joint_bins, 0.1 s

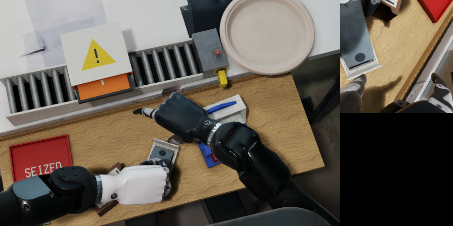R joints -33 -6 22 7 -60 -4 30, 451 57 29, 10 51 -86, 65 62 44, 85, tips -21 62 178, -19 163 183, -23 86 125, -40 84 125, -57 84 117. L joints -69 46 -101 -5 83 -5 22, 359 68 16, 40 -24 -89, -47 -88 2, 44, tips 21 90 170, 22 156 175, 26 105 118, 46 107 114, 62 108 107. Camera 123 74 1121, 31 -5 -95, -17 -99 0

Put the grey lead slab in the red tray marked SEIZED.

128 128 128 128 128 128 128 253 128 128 128 128 128 128 128 128 128 128 128 128 128 128 128 127 128 128 127 128 128 128 0 128 128 128 128 128 128 128 128 128 128 128 128 128 128 128
